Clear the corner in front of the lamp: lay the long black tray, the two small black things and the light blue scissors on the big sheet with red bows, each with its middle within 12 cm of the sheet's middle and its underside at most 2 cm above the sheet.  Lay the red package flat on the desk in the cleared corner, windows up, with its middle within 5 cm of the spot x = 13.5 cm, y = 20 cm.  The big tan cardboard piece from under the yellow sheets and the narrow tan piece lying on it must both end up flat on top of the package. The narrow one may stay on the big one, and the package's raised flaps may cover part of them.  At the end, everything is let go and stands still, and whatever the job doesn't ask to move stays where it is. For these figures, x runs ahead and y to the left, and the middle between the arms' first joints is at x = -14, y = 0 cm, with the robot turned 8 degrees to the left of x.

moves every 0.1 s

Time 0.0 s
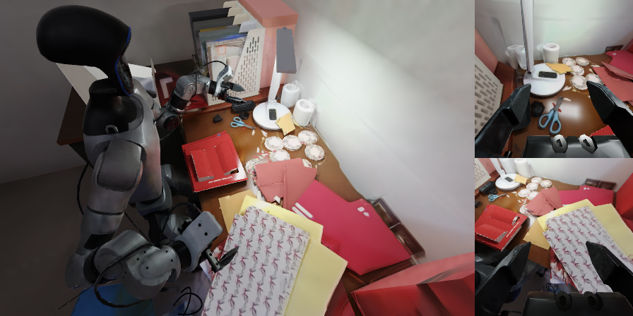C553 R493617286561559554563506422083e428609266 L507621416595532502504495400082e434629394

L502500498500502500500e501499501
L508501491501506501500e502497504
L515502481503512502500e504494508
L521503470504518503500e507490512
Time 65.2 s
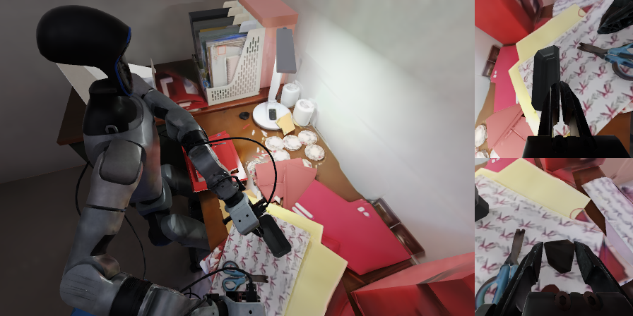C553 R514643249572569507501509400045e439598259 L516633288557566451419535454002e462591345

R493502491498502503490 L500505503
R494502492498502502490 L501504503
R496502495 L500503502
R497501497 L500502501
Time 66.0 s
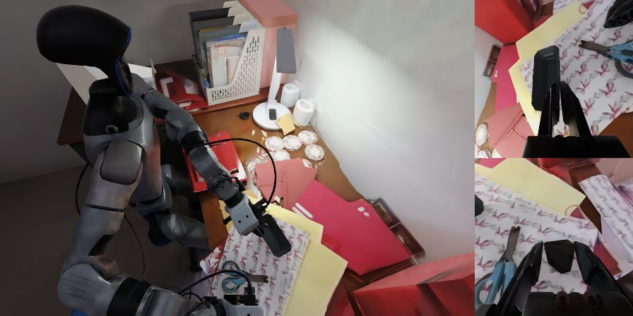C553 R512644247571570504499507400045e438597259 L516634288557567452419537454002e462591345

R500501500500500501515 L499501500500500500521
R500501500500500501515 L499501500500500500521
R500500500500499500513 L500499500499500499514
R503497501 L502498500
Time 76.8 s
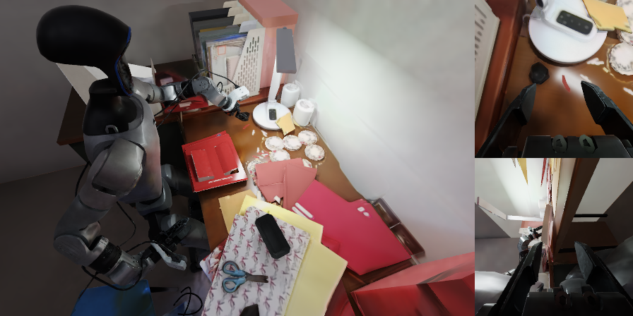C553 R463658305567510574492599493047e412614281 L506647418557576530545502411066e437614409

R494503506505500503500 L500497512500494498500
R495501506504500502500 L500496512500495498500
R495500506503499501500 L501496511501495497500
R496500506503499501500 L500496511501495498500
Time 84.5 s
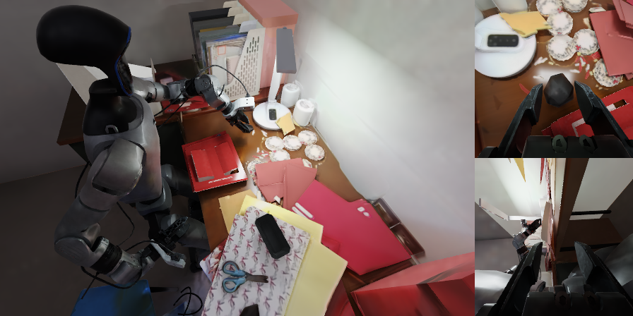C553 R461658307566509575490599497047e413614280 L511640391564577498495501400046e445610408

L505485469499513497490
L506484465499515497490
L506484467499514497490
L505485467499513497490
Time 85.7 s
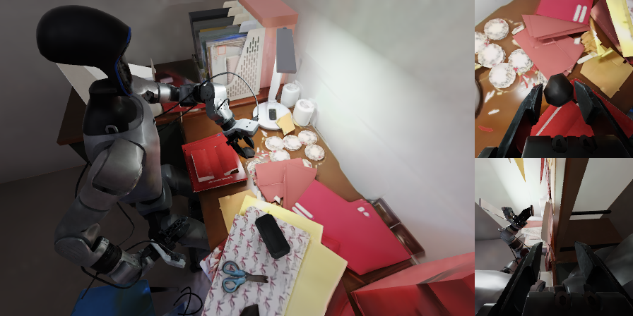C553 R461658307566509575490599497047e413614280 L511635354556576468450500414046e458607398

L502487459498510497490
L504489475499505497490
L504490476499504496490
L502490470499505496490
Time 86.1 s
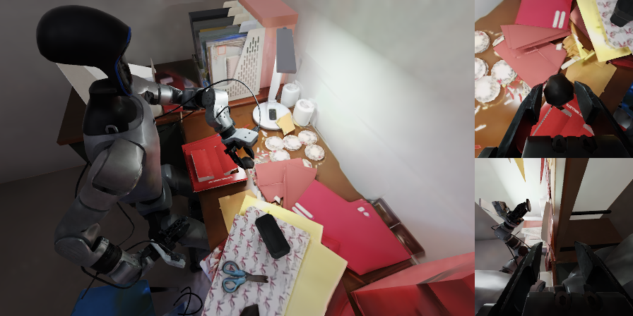C553 R461658307566509575490599497047e413614280 L510634345553576463442500418045e461607393

L502489460498507496490
L504490475499504496490
L504491476499503496490
L503490469498505497490
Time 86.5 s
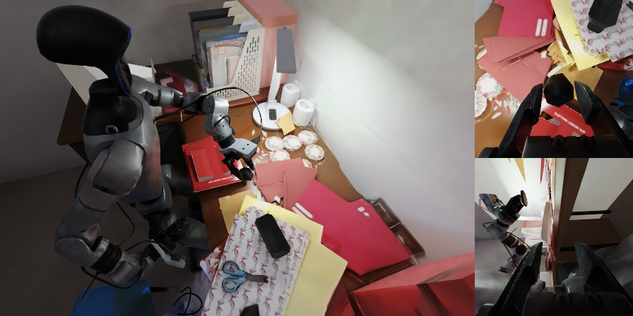C553 R461658307566509575490599497047e413614280 L508634331549576457434500425045e465606386

L502489459498506497490
L504491474498503497490
L503492475498503497490
L503490469498505496490
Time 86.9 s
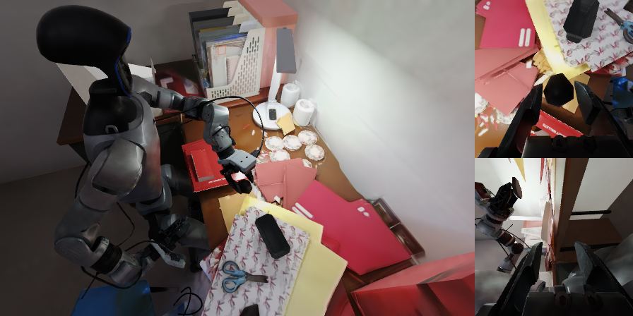C553 R461658307566509575490599497047e413614280 L507633320546575452429499430045e467604378

L502489460498507496490
L504491474498503497490
L504492474498503497490
L502491468498505497490
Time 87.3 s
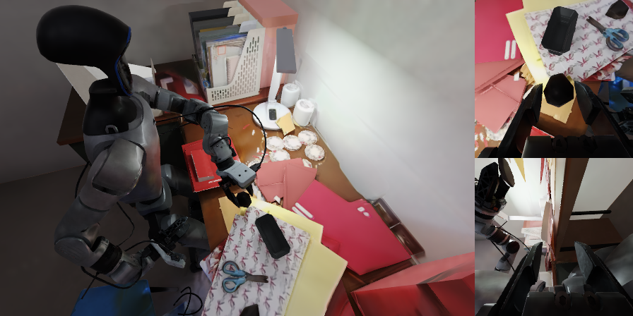C553 R461658307566509575490599497047e413614280 L506633309542575449423499436045e469602371

L500490458498507496490
L503492474498503497490
L504493474498503497490
L503492468498505497490
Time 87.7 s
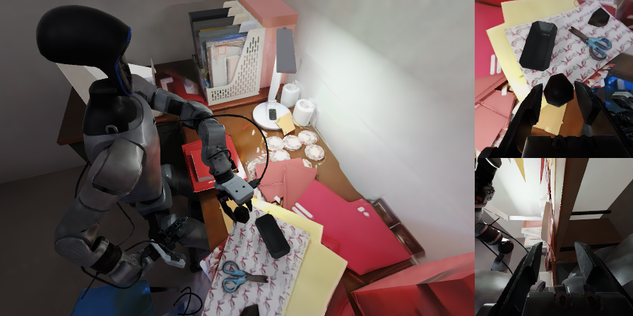C553 R461658307566509575490599497047e413614280 L504632297539574445418500442045e469598362

L502492462498506497490
L504494474498503497490
L506501483498501498490
L505506486498501498490
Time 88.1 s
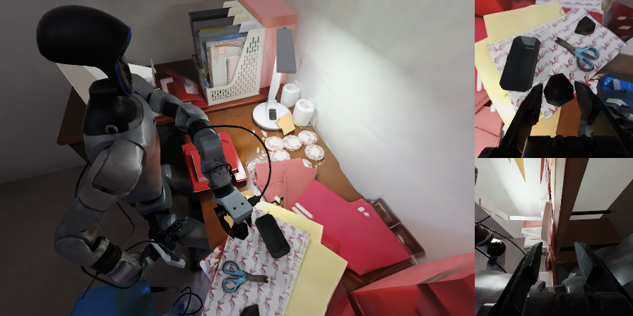C553 R461658307566509575490599497047e413614280 L503633288535574442415499447045e467594354

L505507487498501497490
L506505490499501496490
L506503491499501496490
L504503492499501497490
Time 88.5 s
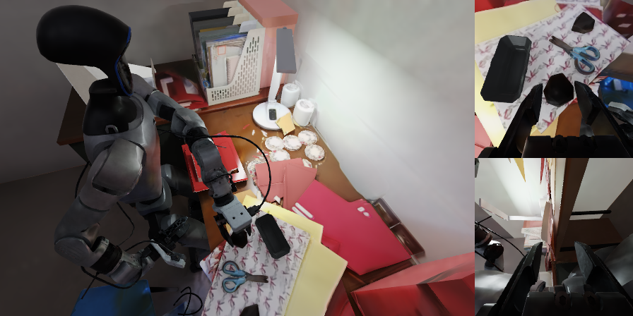C553 R461658307566509575490599497047e413614280 L503637285534573441414499449045e465594350

L505501493498501497490
L505500494499501497490
L505501496499500497490
L505502497499500497490
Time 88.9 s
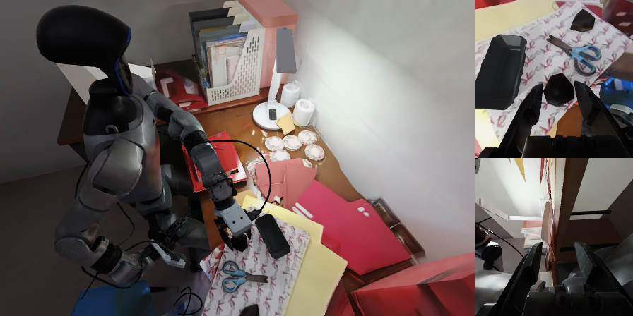C553 R461658307566509575490599497047e413614280 L503639283534573441413499450045e463595347

L504500497499500497490
L504498498
L503497498
L503496498
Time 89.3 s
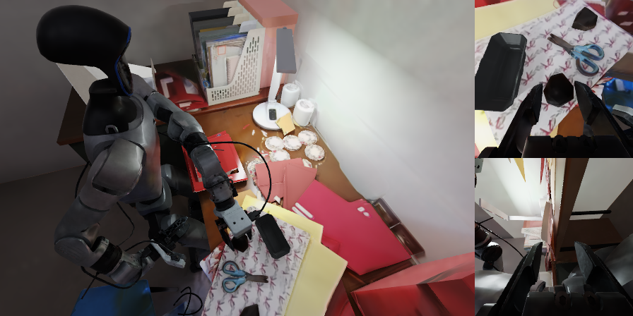C553 R461658307566509575490599497047e413614280 L504640283534573441413500450045e463595347

L503496498
L503495498
L502496498
L501497498
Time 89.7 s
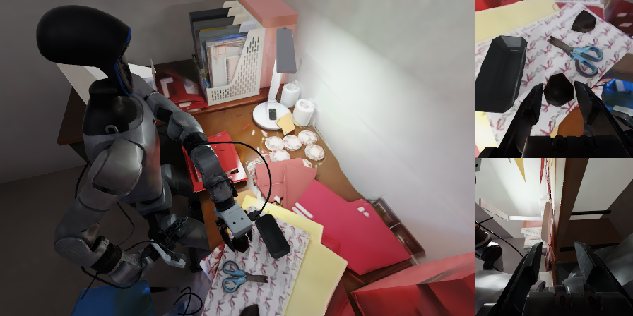C553 R461658307566509575490599497047e413614280 L504639283535572440413500450045e463595347

L501498499
hold
hold
hold
hold
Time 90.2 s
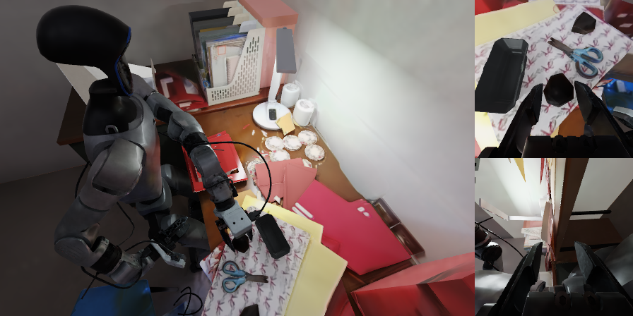C553 R461658307566509575490599497047e413614280 L504639283535572440413501450045e463595347

L500500500500500500515
L500500500500500500515
L500500500500500500513
hold
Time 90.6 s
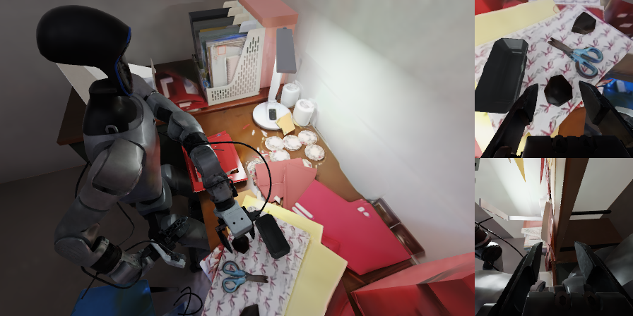C553 R461658307566509575490599497047e413614280 L504639283535572440413501450059e463594347

hold
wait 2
L500482500
L500464500
L495471514499499502460
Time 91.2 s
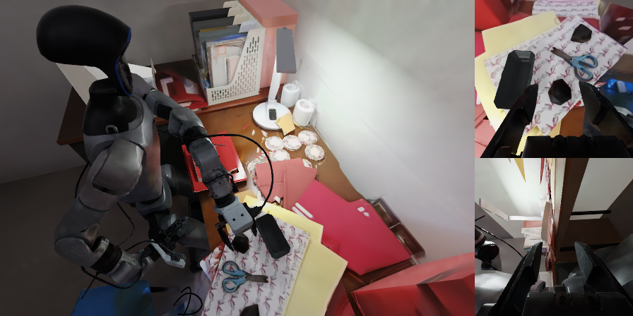C553 R461658307566509575490599497047e413614280 L505631283537571441413504450053e465592349

L491488530498497503460
L487498536498498503473
L484496533499500501492
L485495533499500500500
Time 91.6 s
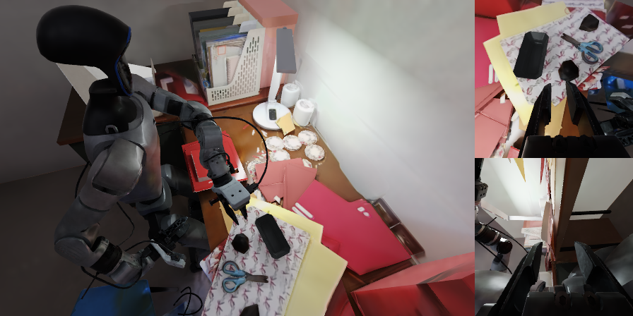C553 R461658307566509575490599497047e413614280 L503631297539572443416502446019e469598363

L487496534498499500500
L487495534498499501500
L488495535498498501500
L489495535498498500500
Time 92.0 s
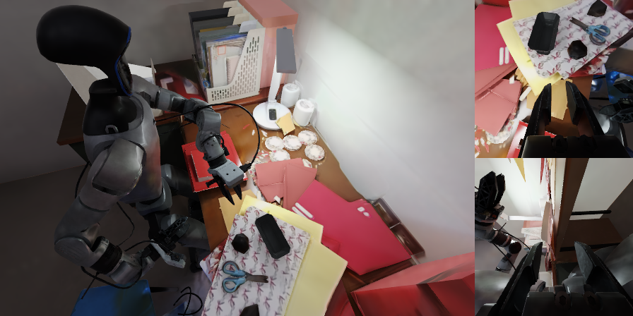C553 R461658307566509575490599497047e413614280 L500631311541572444418502443019e468604376

L488496535497498500500
L489496536498498500500
L489496535498498500500
L488498535
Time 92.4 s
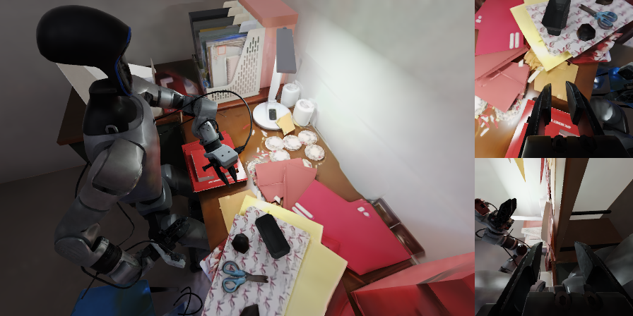C553 R461658307566509575490599497047e413614280 L497631325544571445420502440019e463608387

L486500535497498500500
L486501534497498500500
L484502532497498500500e474502534
L484504534498498499500e470500534
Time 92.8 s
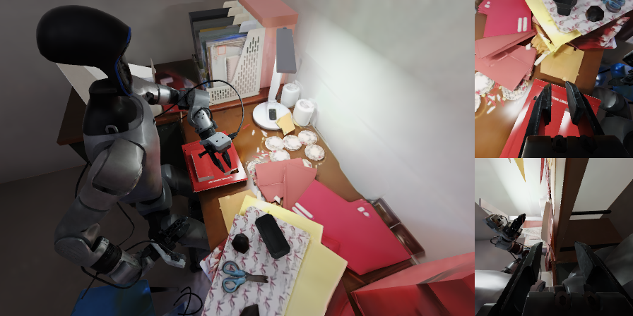C553 R461658307566509575490599497047e413614280 L492633339545571446423502437019e455610399

L484505532497498499500
L483507529497498499500
L486507531498497498500
L486507531498497497500
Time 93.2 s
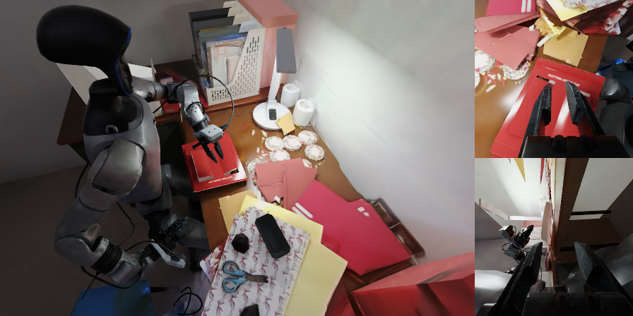C553 R461658307566509575490599497047e413614280 L485638351546571447425499434019e441610410

L487507532498497497500
L487506532498498496500
L489505530499498496500
L494501519499499496500
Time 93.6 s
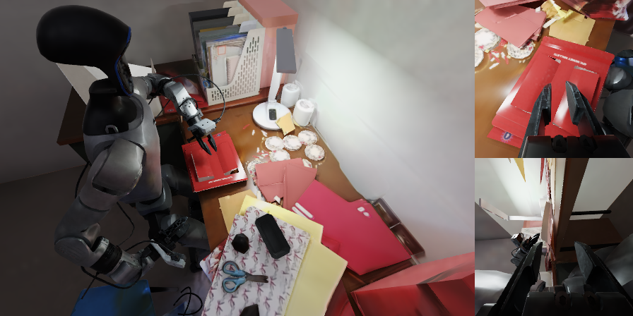C553 R461658307566509575490599497047e413614280 L479642362549570448427499431019e424607416

L497500515499499496500
L495502515
L494505518500498499500
L496503515
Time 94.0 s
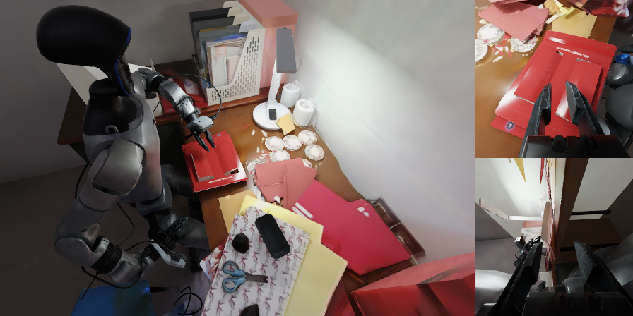C553 R461658307566509575490599497047e413614280 L476643367550568447428500431019e417603417

L497502513e489485503
L498502511e492486502
L496504510500498500500
L495505509
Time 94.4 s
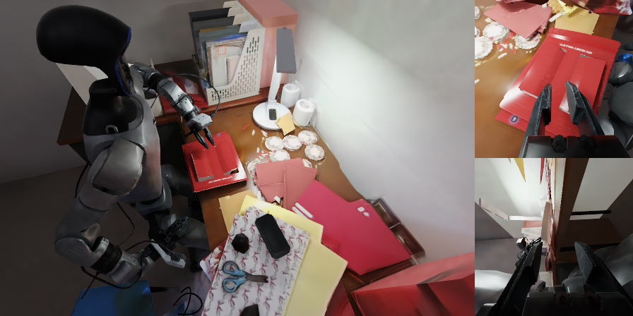C553 R461658307566509575490599497047e413614280 L476644370552568448429500430019e414599418

L495505510
L497503509
L498502507
L499501505
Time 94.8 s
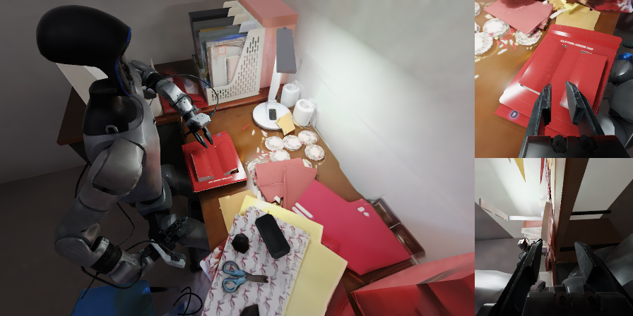C553 R461658307566509575490599497047e413614280 L475644372552567448429500430019e412598418

L499501504
L498502504
L498502504
L499501503
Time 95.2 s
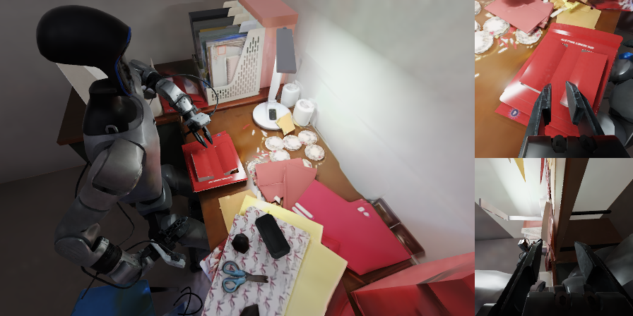C553 R461658307566509575490599497047e413614280 L474645372552568448429500429019e412597418

L500501502
hold
hold
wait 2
L503514497
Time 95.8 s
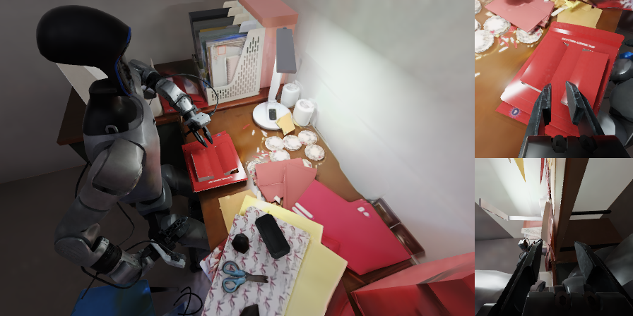C553 R461658307566509575490599497047e413614280 L475645373553568448429501429019e412598417

L506528493
L504528494
L500520499
L499512500
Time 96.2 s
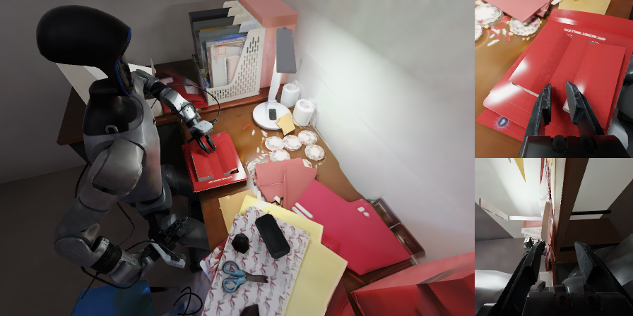C553 R461658307566509575490599497047e413614280 L476653372552568449430501429019e413605416

L500508498
L500508498
L500505498
L499504498
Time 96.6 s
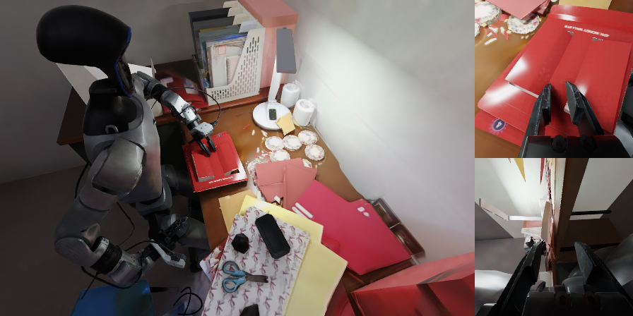C553 R461658307566509575490599497047e413614280 L476655371553568449429501429019e414606415

L498503498
L498503498
L501503506499499501500
L505503513499498501500
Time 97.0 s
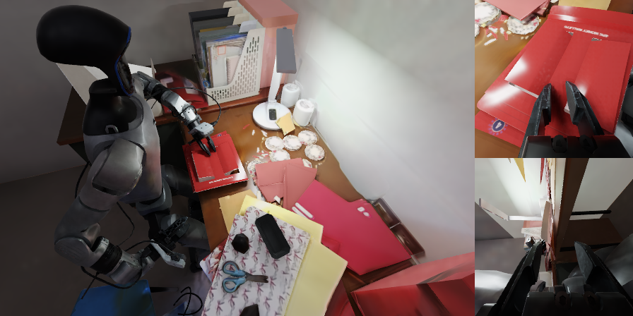C553 R461658307566509575490599497047e413614280 L477655371553567448429501429019e414606415

L508502520500497501500
L509503526502495501500
L510503527502495501500
L510503527502495501500
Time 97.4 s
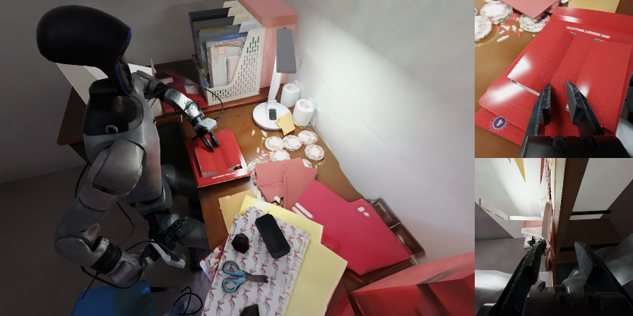C553 R461658307566509575490599497047e413614280 L480655378554566448431500428019e414606416

L510503528502495502500
L510503529502495502500
L510503529502495502500
L510502528502495501500
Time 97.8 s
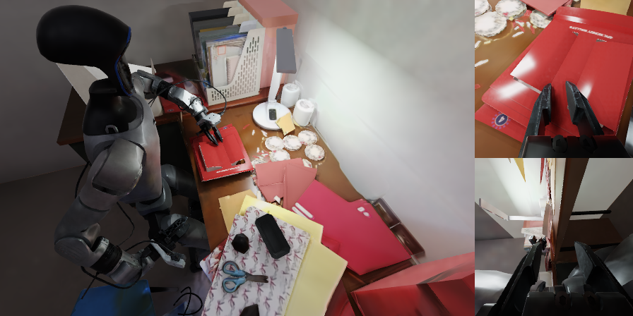C553 R461658307566509575490599497047e413614280 L483655384555566449433499426019e415605416

L510503528502495501500
L510503528502495501500
L510503528502494501500
L509503528502494502500
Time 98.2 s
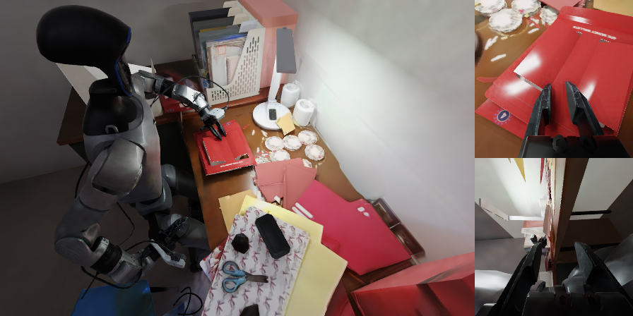C553 R461658307566509575490599497047e413614280 L487655392557566451435500424019e417605416

L510503528502494502500
L510503529502495502500
L509503529502495501500
L509503529502495501500
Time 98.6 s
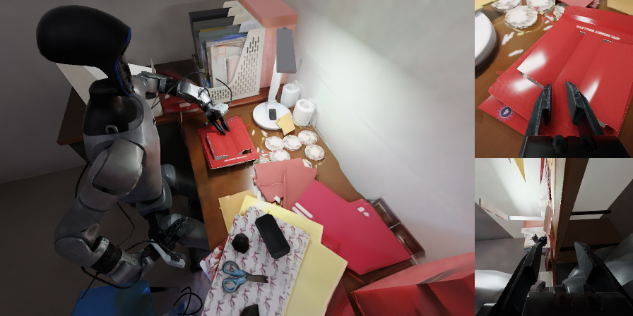C553 R461658307566509575490599497047e413614280 L490655399559566453438499422019e419606416

L505503521502495501500
L502503514502496502500
L500480508502497502500
L500456508502497502500
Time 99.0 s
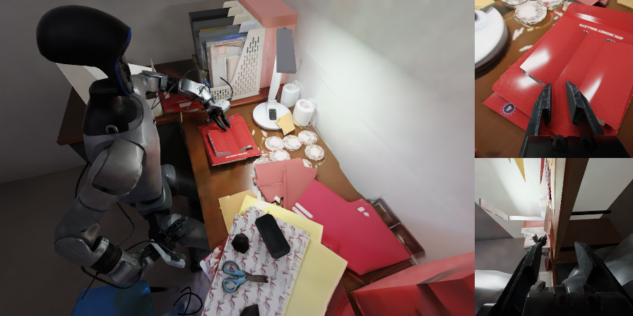C553 R461658307566509575490599497047e413614280 L491654404559568456440500420019e420605416

L501460503
L505475495498500497500
L505490498498500497500
L505492501
